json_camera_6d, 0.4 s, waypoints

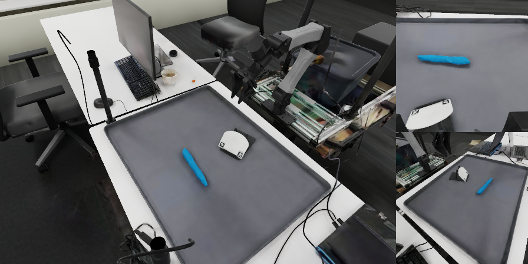R 157 -135 945, -64 75 14, -59 -60 55, 38. Camera 799, 2 -69 -73
{"arm": {"position": [0.157, -0.135, 0.945], "rotation": [-0.493, -0.270, -0.827, -0.587, -0.598, 0.545], "gripper": 0.038}}

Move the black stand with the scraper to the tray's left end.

{"arm": {"position": [0.219, -0.081, 1.031], "rotation": [-0.338, -0.216, -0.916, -0.802, -0.443, 0.401], "gripper": 0.034}}
